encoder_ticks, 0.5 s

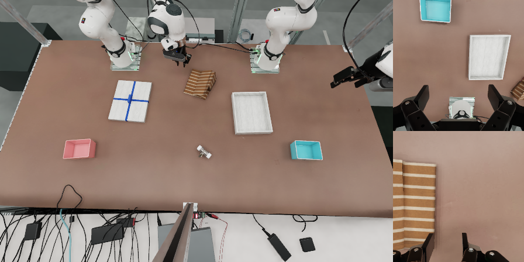R joints 74 -2 0 -144 -1 143 89, 129 -81 144, 1 1 -100, -25 -97 -1, 40. L joints 0 -3 5 -91 -1 83 3, 504 571 493, -9 -2 -100, 4 -100 1, 88. Camera 872 33 1034, -31 -1 -95, -2 100 0
2890,2026,2047,407,2036,3678,3065,40,2052,2008,2110,1009,2041,2991,2082,88

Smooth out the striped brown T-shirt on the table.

2891,2114,2048,481,2035,3688,3068,40,2052,2008,2110,1009,2041,2991,2082,88
